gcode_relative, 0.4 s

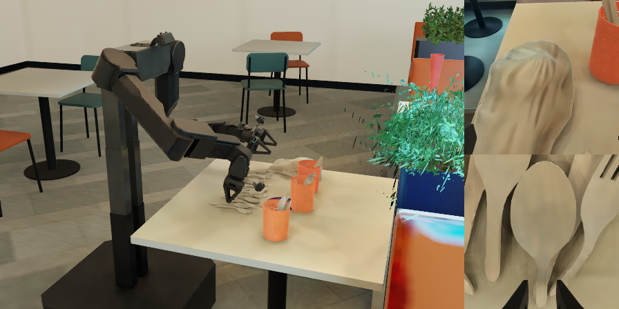R 391 -108 32, -28 -3 -96, 12 -99 0, 19. L 440 251 117, 92 5 -38, 4 -100 -2, 99. Camera 1003 -1722 833, -33 88 -34, 94 35 0

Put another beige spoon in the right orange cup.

T1 G91 G1 X0.6 Y0.2 Z0.2 A0.0 B0.1 C0.0 S18.5
